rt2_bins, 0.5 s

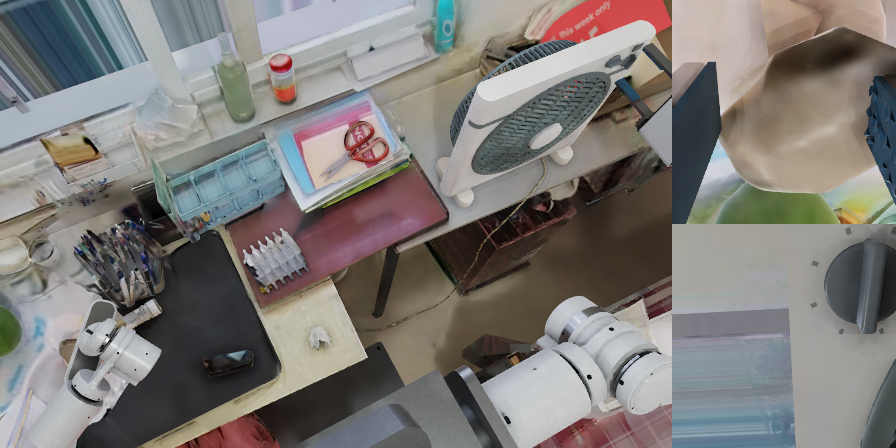R 397 -817 421, 100 -1 0, 0 5 -100, 85. L 481 387 81, 29 41 -87, -82 58 0, 39. Camera 62 -8 1217, 35 -18 -92, -45 -89 0

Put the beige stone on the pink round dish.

0 128 128 128 128 128 128 26 132 125 121 129 127 130 169
